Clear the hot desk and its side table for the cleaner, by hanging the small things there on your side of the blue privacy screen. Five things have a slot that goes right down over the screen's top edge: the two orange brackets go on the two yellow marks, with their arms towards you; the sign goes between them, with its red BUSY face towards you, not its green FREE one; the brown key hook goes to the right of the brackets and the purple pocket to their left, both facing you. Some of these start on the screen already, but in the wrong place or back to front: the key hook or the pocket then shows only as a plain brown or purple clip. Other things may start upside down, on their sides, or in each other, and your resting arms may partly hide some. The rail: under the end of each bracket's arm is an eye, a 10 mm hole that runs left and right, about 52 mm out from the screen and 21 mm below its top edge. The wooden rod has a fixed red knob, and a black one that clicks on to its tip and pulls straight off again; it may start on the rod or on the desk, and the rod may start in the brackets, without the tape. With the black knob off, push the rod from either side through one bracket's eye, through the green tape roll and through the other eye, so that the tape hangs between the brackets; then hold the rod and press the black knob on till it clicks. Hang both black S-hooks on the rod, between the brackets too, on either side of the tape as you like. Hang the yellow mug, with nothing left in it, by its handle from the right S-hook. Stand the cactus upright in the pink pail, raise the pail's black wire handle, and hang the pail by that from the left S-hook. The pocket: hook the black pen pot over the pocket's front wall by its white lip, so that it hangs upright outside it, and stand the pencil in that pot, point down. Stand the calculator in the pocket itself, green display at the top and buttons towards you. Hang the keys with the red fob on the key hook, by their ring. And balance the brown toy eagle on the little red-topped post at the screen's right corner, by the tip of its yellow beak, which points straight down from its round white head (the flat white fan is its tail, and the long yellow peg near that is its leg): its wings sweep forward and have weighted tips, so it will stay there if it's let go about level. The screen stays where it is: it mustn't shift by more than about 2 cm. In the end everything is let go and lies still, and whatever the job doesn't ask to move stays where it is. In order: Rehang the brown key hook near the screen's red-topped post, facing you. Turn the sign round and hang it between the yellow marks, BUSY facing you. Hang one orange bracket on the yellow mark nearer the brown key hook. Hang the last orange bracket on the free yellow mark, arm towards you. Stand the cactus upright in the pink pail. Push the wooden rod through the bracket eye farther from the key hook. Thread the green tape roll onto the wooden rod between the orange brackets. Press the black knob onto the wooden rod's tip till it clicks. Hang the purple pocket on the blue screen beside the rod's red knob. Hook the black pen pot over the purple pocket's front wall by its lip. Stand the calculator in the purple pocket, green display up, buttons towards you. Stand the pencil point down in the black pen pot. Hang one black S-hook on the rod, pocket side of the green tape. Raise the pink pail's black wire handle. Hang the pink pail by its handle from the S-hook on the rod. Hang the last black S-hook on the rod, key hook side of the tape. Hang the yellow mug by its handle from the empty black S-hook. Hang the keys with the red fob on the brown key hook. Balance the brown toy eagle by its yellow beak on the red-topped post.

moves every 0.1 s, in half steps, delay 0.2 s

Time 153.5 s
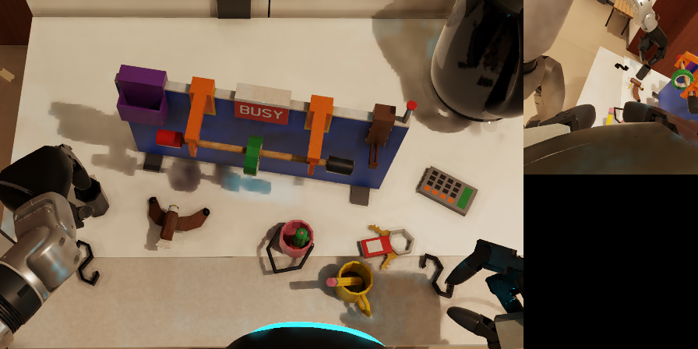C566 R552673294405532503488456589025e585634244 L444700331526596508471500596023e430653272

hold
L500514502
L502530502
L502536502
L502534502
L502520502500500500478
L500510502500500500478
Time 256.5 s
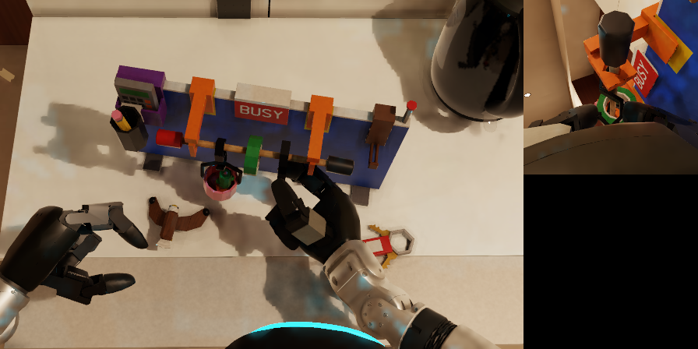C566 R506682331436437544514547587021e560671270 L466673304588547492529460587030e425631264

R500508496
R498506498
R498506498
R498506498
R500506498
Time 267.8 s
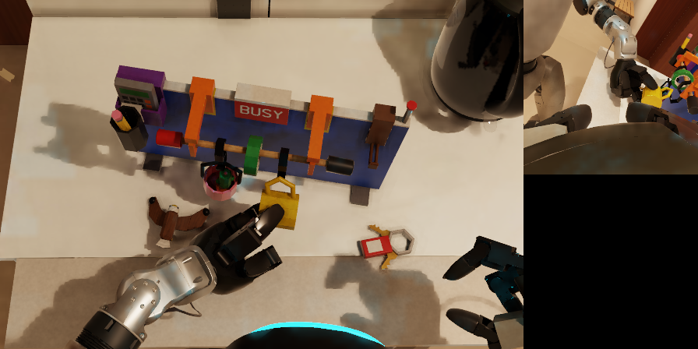C566 R552673294405532503488456589032e585634243 L505693326580470551503588547042e451677266

L501504518
L495506512
L499506510
L503508508
L503506508e518506501
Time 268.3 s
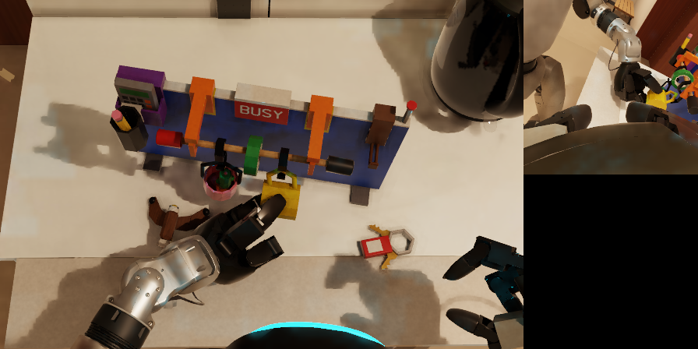C566 R552673294405532503488456589032e585634243 L505694329580470552503588547042e455678267

L502508504e520508497
L500512504
L496514500
L500508498
hold
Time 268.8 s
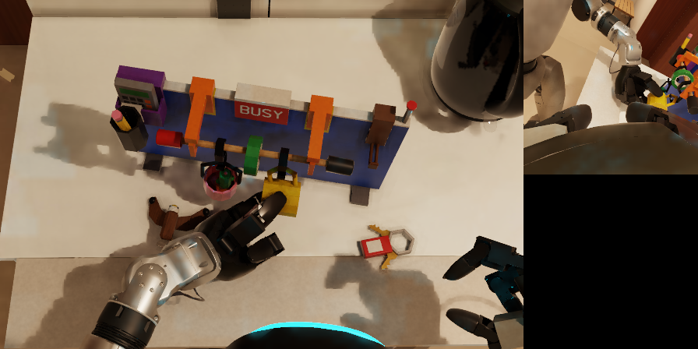C566 R552673294405532503488456589032e585634243 L505696331580470552502588547042e457679268

hold
hold
hold
L502500498500502500520
L502500498500502500520
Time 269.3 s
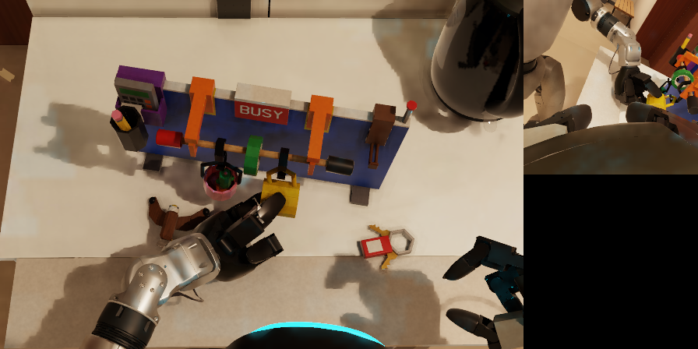C566 R552673294405532503488456589032e585634243 L505696331580470552503588547042e457679268

L502500498500502500512
L500502500500500500509
L500500500500500500508
L500500500500500500507
L500500500500500500506
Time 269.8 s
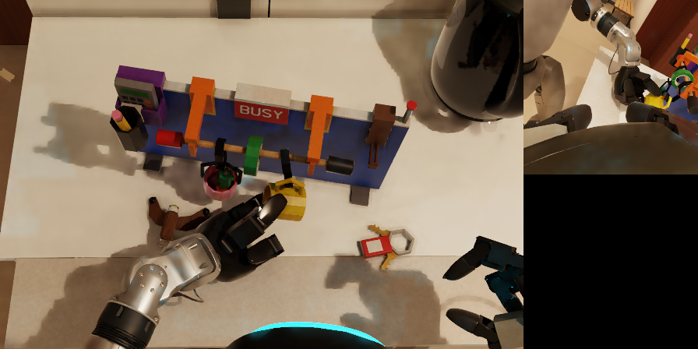C566 R552673294405532503488456589032e585634243 L506696330580470551503588547049e457679268

L500500500500500500505
R497516514498506476500 L496502498500500500505
R494532531496510452500 L490502495500500500505
R491544539495510438504 L487504493500500500505
R491544541497510436500 L487502491500500500505
R493542541497510438505 L489502491502500498505
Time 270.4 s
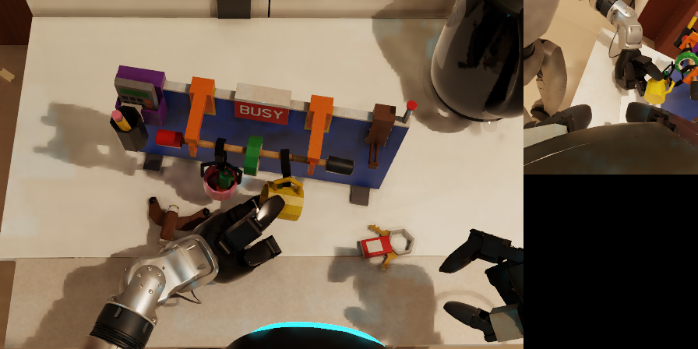C566 R551677299414551506484461591032e585633244 L504697330581471551502588547050e456679267

R493540541497510438505 L487500491502500498505
R495538540496510440506 L485502493500500498505
R499538540495510438506 L485502493500500500505e501504488
R501538538497510438506 L485500493502498500505e503506486
R505540536497512436506 L483500493502496502505
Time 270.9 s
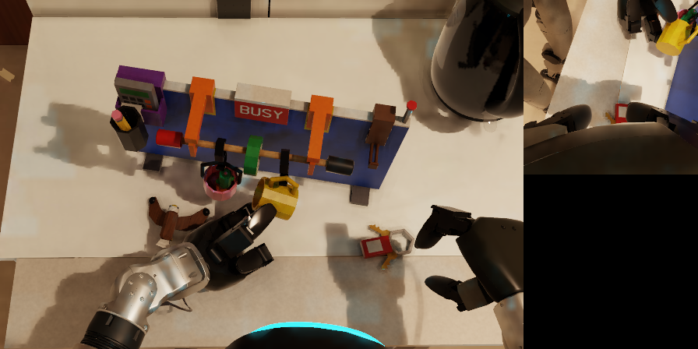C566 R549685308444582509476474594032e585639250 L502698328581470551503588546050e454679265

R502540532497512434506 L485496491504496502500
R502536532499514434505 L487494489506494504500
R498538528499512432505 L487490489508492505500
R502540528501514430505 L489488489509492507500
R505544520501514432505 L489486489511490507500
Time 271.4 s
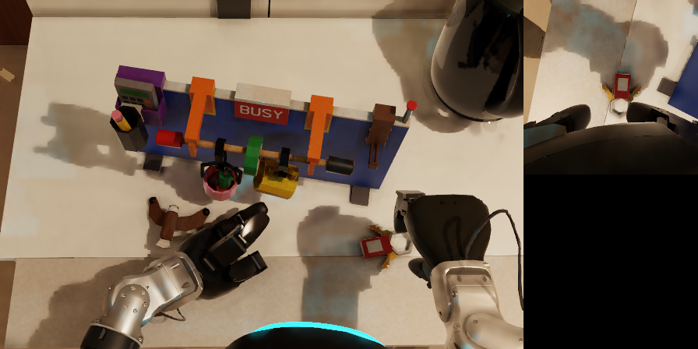C566 R546694315485599506474490596033e578652265 L500698325580470552501587549050e454680260

R505536516503514438505 L487486485511490507500
R503520510503508460505 L484482479513488509500
R507496514510502479505 L484476475515486513500
R503488510508498493505 L477464462523482518496
R493488509508496499505 L472454452532478524500
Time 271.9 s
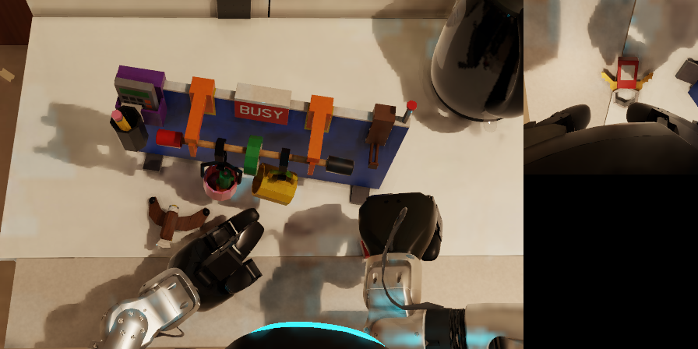C566 R547702317523597502480503598033e566657279 L497695320577470556493583555050e453680251

R491490509508496499505e501510492 L465438438545478533492
R491488511508496499500e501512490 L459428435553480540493
R493490509506496500500 L457422435560486546489
R495492508 L457420439564492549491
R498498502 L456426447564502555488
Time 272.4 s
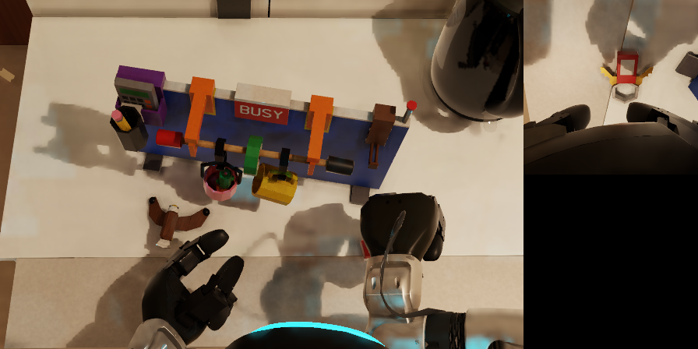C566 R547701317524597504479501598034e566659278 L490686309575472559468563570046e451676236

L456434453562510558491
Re505516484 L455446467563518562493
Re504518480 L454456477561524564500
L455474489553532568500
R500494504 L454486497547536571500
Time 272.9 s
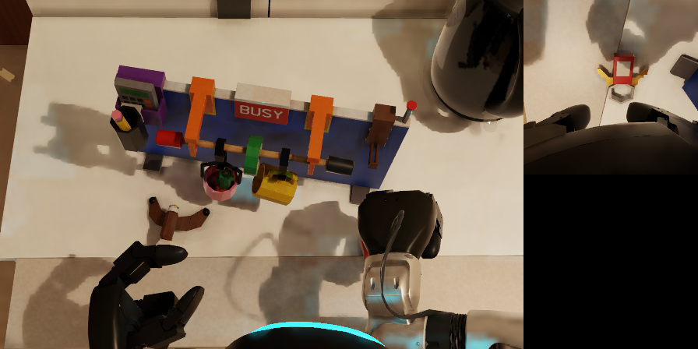C566 R546701317523597505478501598034e566660277 L479671299590482540460504592033e443665226

L454498507541540569500
Re503516484 L455506513537542567500
Re503518480 L459514517527540562500
L461518519522538558500
R498496504 L467518516516532549500
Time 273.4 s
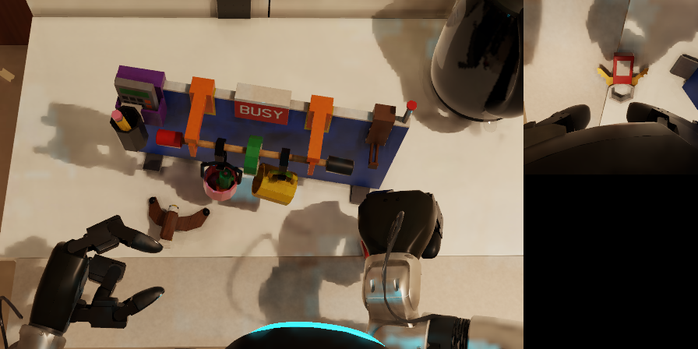C566 R546701317524597505478500598034e567661276 L472670300598517510496466594033e434660233

L469518514513528543500
L477514510506516526500
Re501512488 L482508505503504514500
Re501510488 L490504501
L492502501
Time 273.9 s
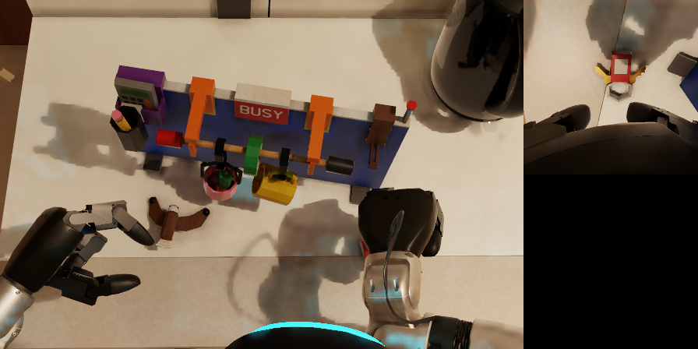C566 R546701318524597506478500598034e567663274 L467673303589544491528460587033e429658242

L492500503
L492500503
L492500503
L494500502
L496500502
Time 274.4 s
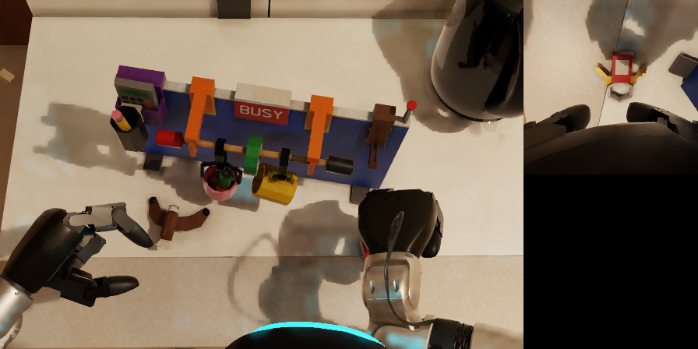C566 R546701318524597506478500598034e567664273 L467673303589545491529461587033e429658242

hold
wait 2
R484522503
R469544508
R463558511
R473562510498502498500
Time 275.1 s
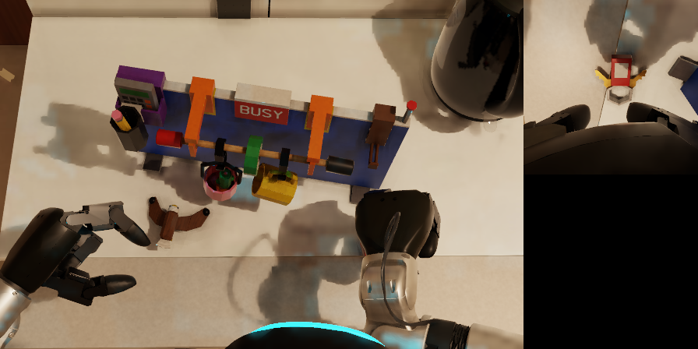C566 R544702318523597506478499597034e565665273 L466673303589546492528461587033e429657242

R486554507
R502548504
R510540503498500498496
R504534502
R504522500498500500476
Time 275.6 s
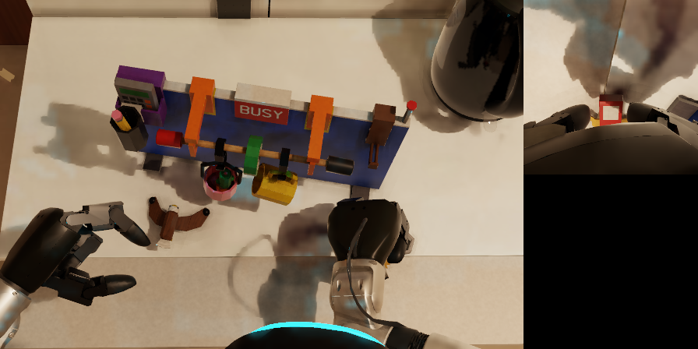C566 R539715320524597506478499597034e556673271 L466673303589546492528461588033e429657242

R500512498498500500477
R498504498498500500483
R498504496498500502491
R498504496498500502491
R498504496498500502491
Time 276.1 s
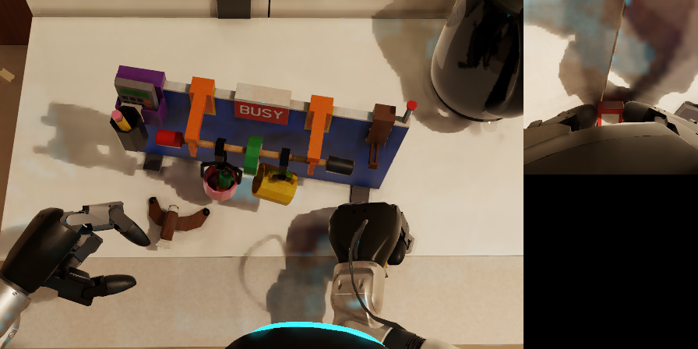C566 R540717320524597506478499597023e555674270 L466673303589546492528461588033e429657242

R498494496
R498484496498498500490
R506478496508496493490
R512472501519492487490
R522466502532488478490
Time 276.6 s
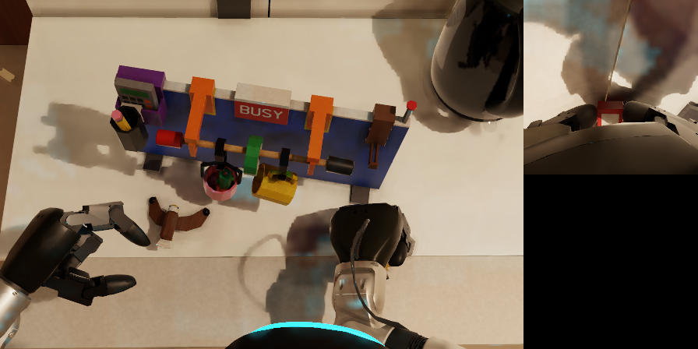C566 R541716319524597505478501597023e557673270 L466673303589546492528461588033e429657242

R530464498538486471490
R532456496547478462490
R528448498551472458490e523506462
R520442501557466452490e521506462
R514436503558462446490
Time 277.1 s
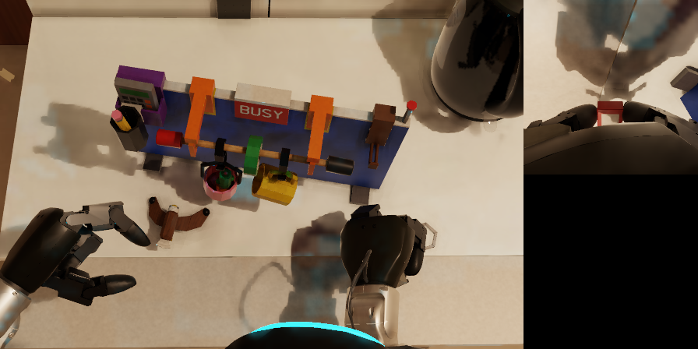C566 R547710319540587529467484593023e560673267 L466673303589546492528461588033e429657242

R497432512558454444490
R484440507552452444490
R471452508544452447490
R467456512542452449490
R463466517535456453490
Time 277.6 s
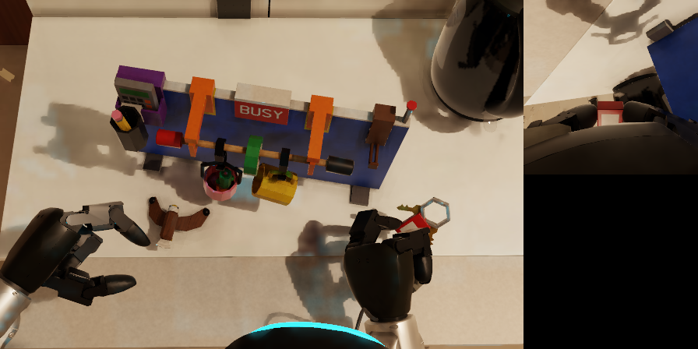C566 R548698320551548571433471568023e564673263 L466673303589546492528461588033e429657242

R463476517529460458490
R467484514522466466490
R469490514518470471490
R479496514512476477490
R487498515510482479490
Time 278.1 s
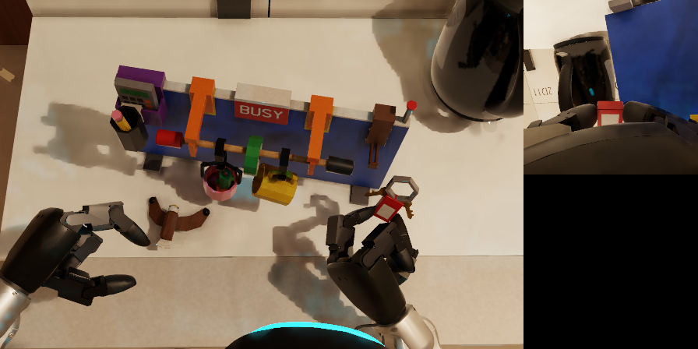C566 R539691324532513594407485534023e563672266 L466673303589546492528461588033e429657242

R491500513509486483490
R489500513507486483490
R491500515507488483490
R491500517507486483490
R497500512505492490490
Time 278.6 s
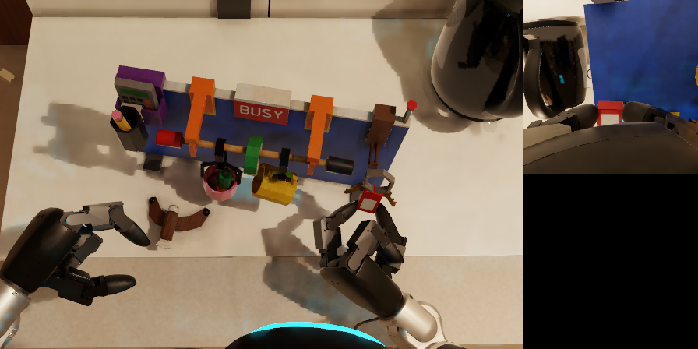C566 R535690326521504598402494521023e561672268 L466673303589546492528461588033e429657242

R505498508
R506496506
R506496506
R506496504
R506496506
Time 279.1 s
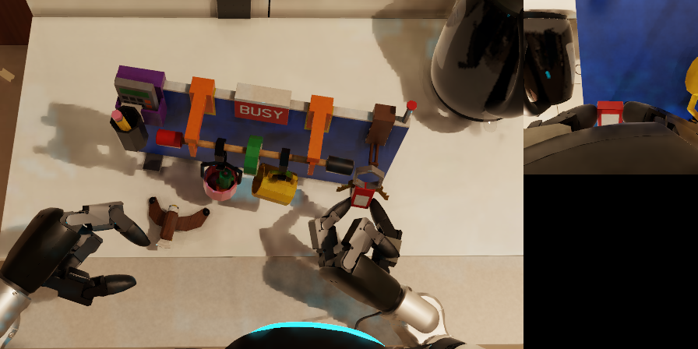C566 R533691327515501599401499515022e560672269 L466673303589546492528461588033e429657242

R506498504
R504500502
hold
hold
hold
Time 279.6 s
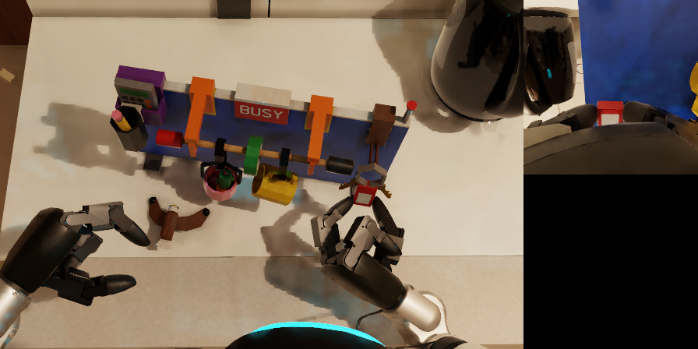C566 R534690328516500599401500516022e560671270 L466673303589546492528461588033e429657242

R502496496494500498490
R502494494488498497490
R493498490488494497490
R483506493492494501490
R490508505
R497508514
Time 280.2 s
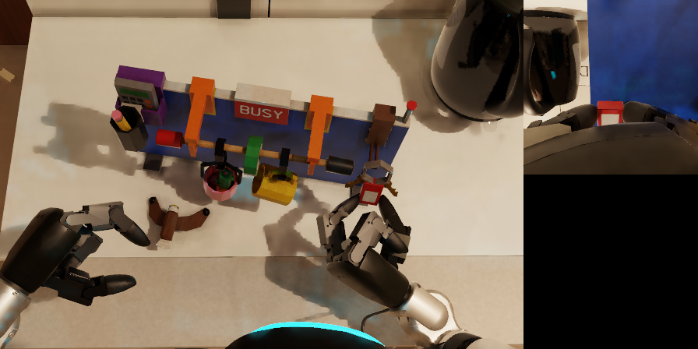C566 R535689328517505598401501517022e563669270 L466673303589546492528461588033e429657242

R508508521
R510508523
R507508516
R507508512
R507508512
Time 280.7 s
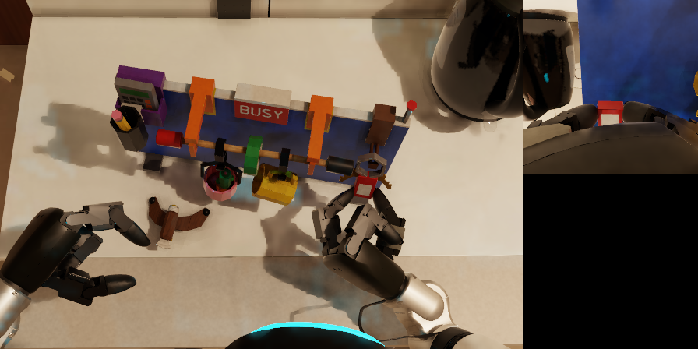C566 R534690331515505599401501515022e561670271 L466673303589546492528461588033e429657242

R505508512
R507512512
R507514512
R507514510
R508510505
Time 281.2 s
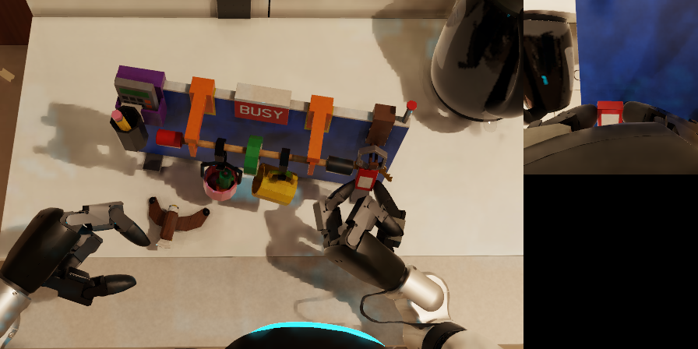C566 R535691334515505599401501515022e558671272 L466673303589546492528461588033e429657242

R506508502
R502506500
R500506498
R500506498
R500504498
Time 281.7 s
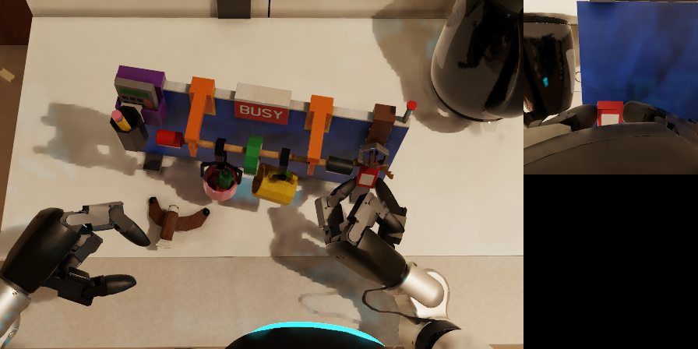C566 R535692335516505599401501516022e556672272 L466673303589546492528461588033e429657242

hold
hold
hold
hold
hold
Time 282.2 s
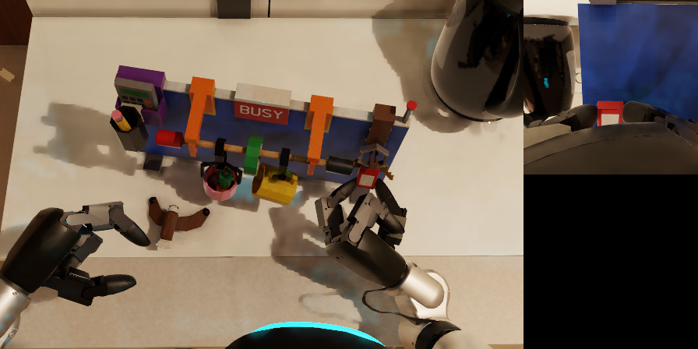C566 R535693335516505599401501516022e556672272 L466673303589546492528461588033e429657242

hold
R500500500500500500519
R500500500500500500519
R500500500500500500513
R500500500500500500510
R500500500500500500508
R500500500500500500507
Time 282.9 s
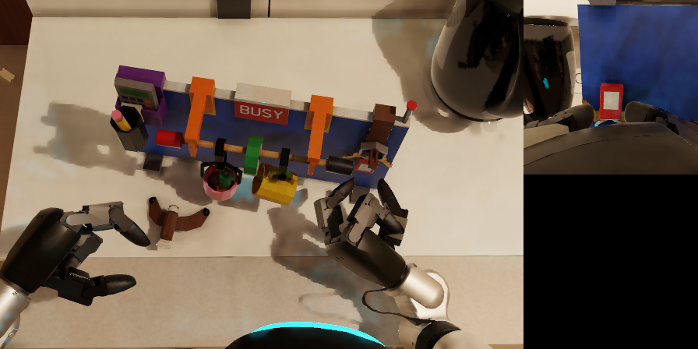C566 R535693335516506599401501516029e556672271 L466673303589546492528461588033e429657242

R500500500500500500506
R500500500500500500505
R504500480500500500505 L500510506519504513500
R509498459500500500505 L501522510538506525500
R504496452493496511500 L503534514555508538500
R495494454484492521500 L505542512559508544500
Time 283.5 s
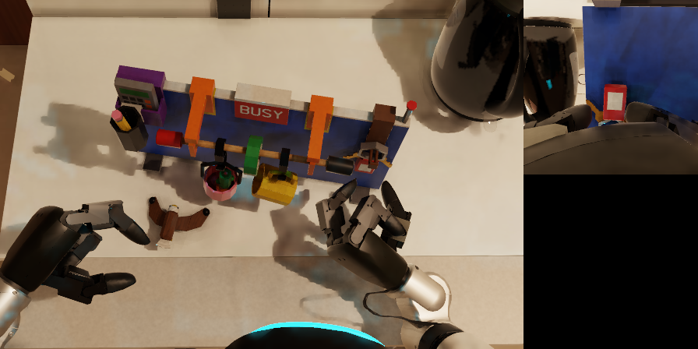C566 R538693332518506598402502517031e559671270 L466674305586551497531453583033e430659243

R497492460469494538500 L505542514560510546500
R497492462458492551500 L503540514557510544500
R501490462448494562500 L503544514562510546500
R501484464443494568500 L503546514566510549500
R501478464443494570500 L503548514568510553500
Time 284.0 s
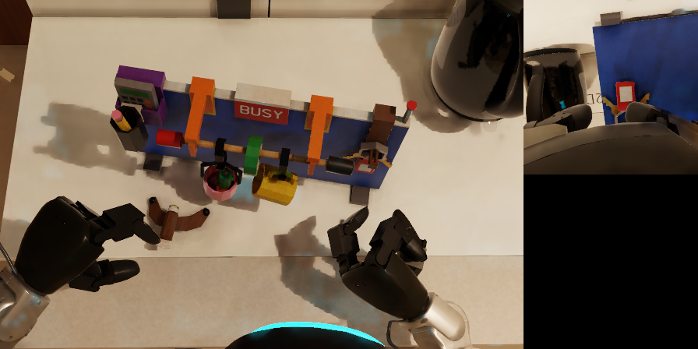C566 R540692323509533594403480516031e571665264 L467682309566572521554435554033e435668247

R501476462443494572500 L501550514568510553500
R505470464443494570496 L503552516568510553500
R505468462443494572500 L505548518570512555500
R505466462443494572500 L505544520572512555500
R503464462443494574500 L511544519572514555500
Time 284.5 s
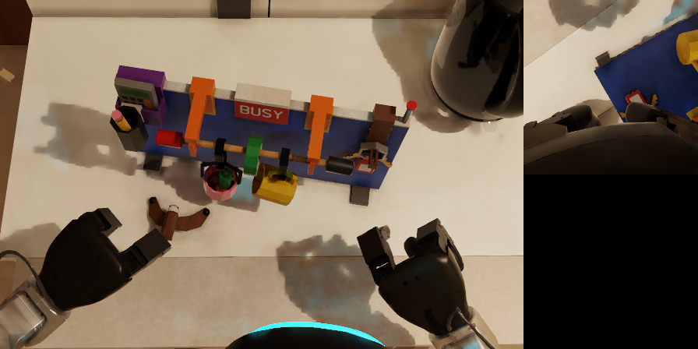C566 R544689315486566574419450530031e580654257 L467691312543573553577440520033e441674249

R505462464443494574500 L515542519570514551500
R507462463443494574500 L519544517570512547500
R509460463443494572500 L519538515563510539500
R513460465445496572500 L517534511559510538500
R515460465445496570500 L514532505549510532500
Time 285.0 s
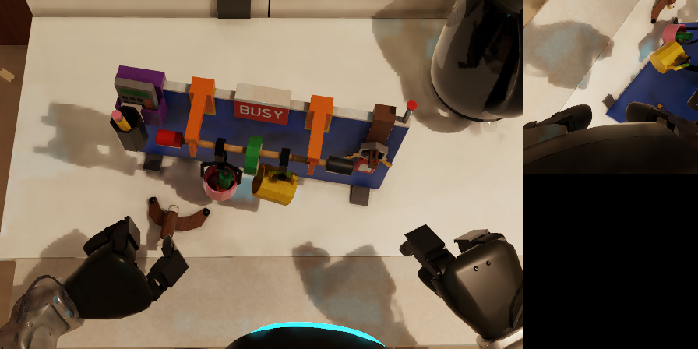C566 R547683305444574537451434558031e585639251 L468700318523545586596477487033e438671252

R518460467447496570500 L512530503542508531500
R518464469449498564500 L508522497523506518500
R520468472454498558500 L508514493511504509500
R520472476461500547500 L508508493
R521476480467500543500 L508504497e495492514
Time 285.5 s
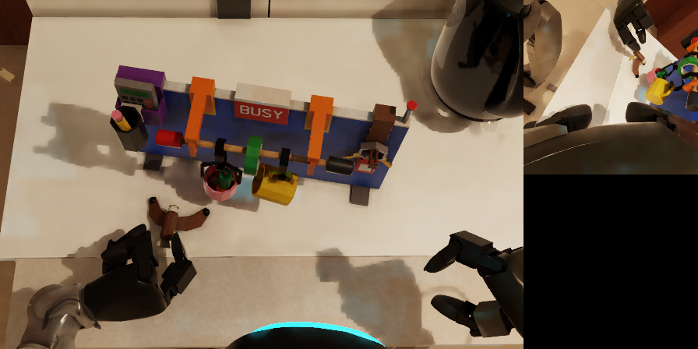C566 R549677298415551510476445580031e585633248 L468703320520524595598500479033e438670260

R513484489480502526500 L508504497e495492514
R512490499493504513500 L504502498
R508496503 L504504496
R508498503
R506498504
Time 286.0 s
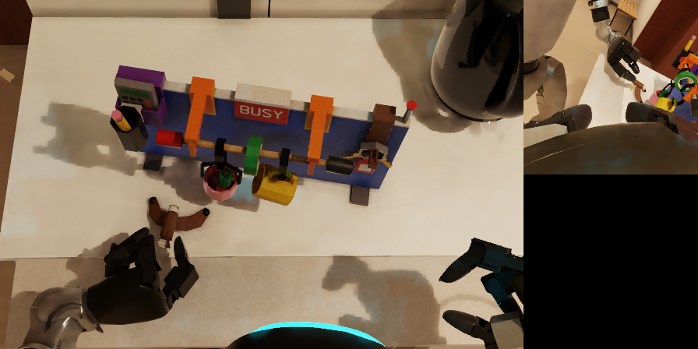C566 R551673294405532501486456589031e585632248 L469704319521524595598500479032e437669261

R506498504
R506498504
R504498504
hold
hold
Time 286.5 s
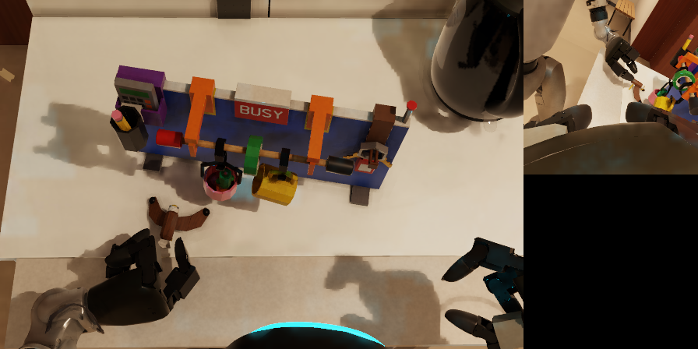C566 R551673294405532502487456589031e585632248 L470704319521524595598500478032e438669262

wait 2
L501512510
L501524520
L498530522
L497530516
L495518510500498500475
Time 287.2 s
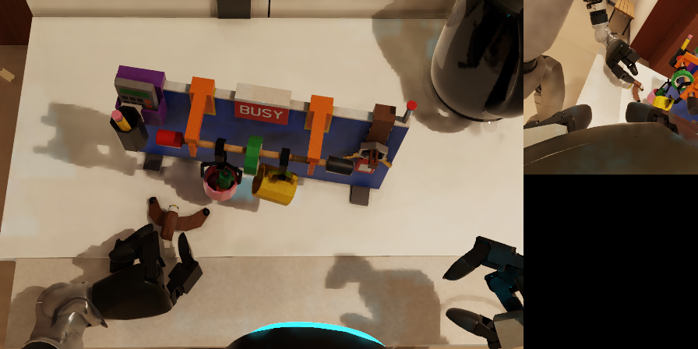C566 R552673294405532502487456589031e585632247 L471707322522523595597500477032e440671264

L496510504500500500475e507500514
L496502500500500500484e499496510
L500504496
L502504496
hold
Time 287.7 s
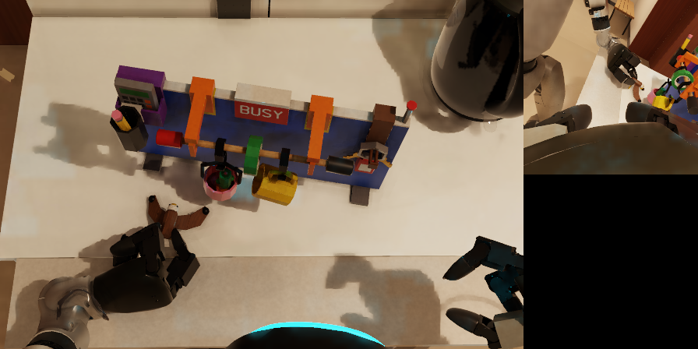C566 R552673294405532502487456589031e585632247 L470709323521523595598500478014e442672267

R516500499 L501472488500502498490
R530500496 L503442480500502494490
R536500495 L523408464499508488490
R530500496 L539392459499510484490
R528500496 L561380457499512480490
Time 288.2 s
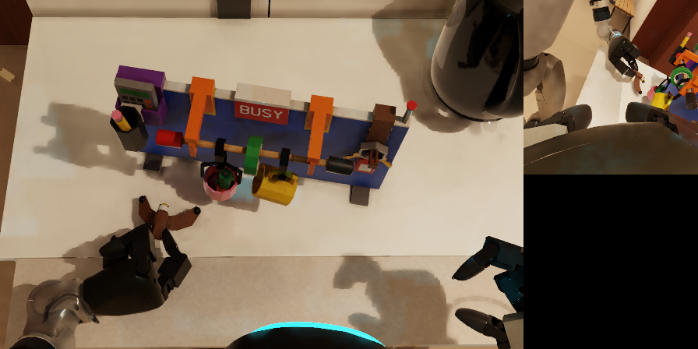C566 R556673294405533503487456589031e585633247 L468701320521523595598499479014e436665264

R530500496 L573374462499512480490e460418503
R534502495 L586370472499514484490e473424518
R538500495 L592372475497514486490
R528500496 L601382482495516488490
R514500499 L604388490495518492490
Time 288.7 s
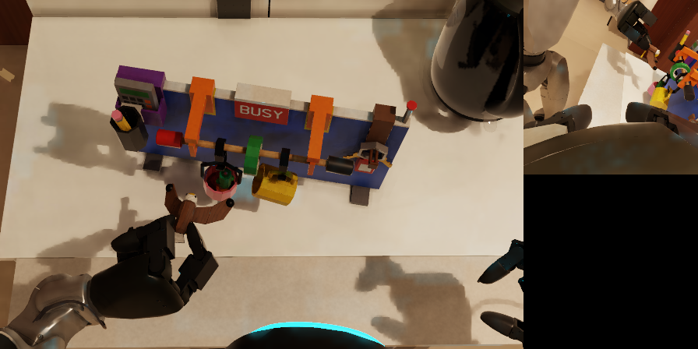C566 R562673293405532502487456589031e585634248 L482673315530521593595489471014e427650265

L609396504498518494490
L609406514496516498490
L618420527494518502490
L621432539494520506490
L621460561497520510490
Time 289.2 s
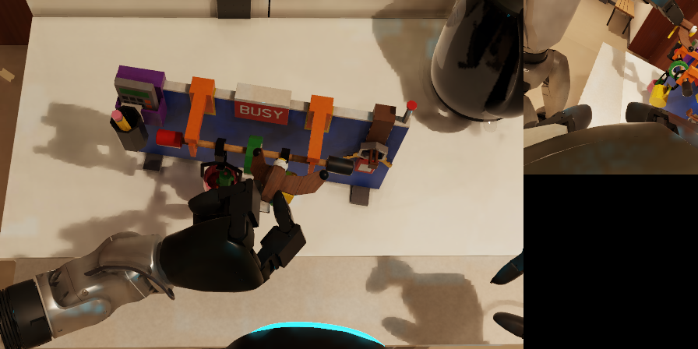C566 R564673293405532502487456589031e585635248 L507649316545518587589485457014e434646279

L614482580499520514490
L595522589499518520490
L571544595504516522490
L540554579505512518490
L523548560509510515490
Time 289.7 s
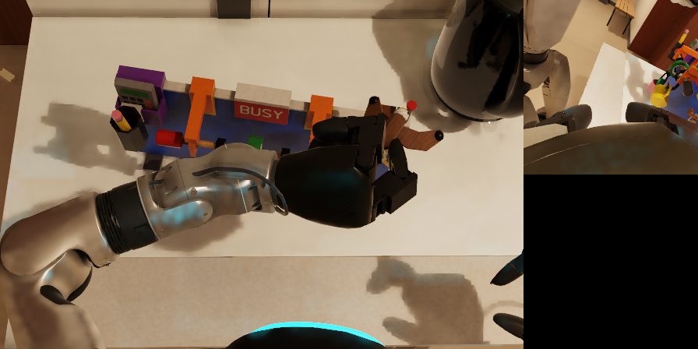C566 R564673293405532502487456589031e585635248 L533647330559524577580493441014e454646297

L503524540507504508490
L501500520506502502490
L500486506
L504484502
L504484502
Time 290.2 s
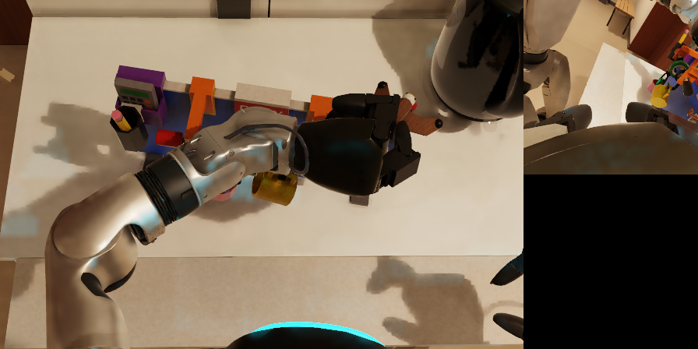C566 R564673293405532502487456589031e585635248 L535655338560527575578501437014e462646300

L504484502
L502486502
L502488502
L502492502
L502494500
hold
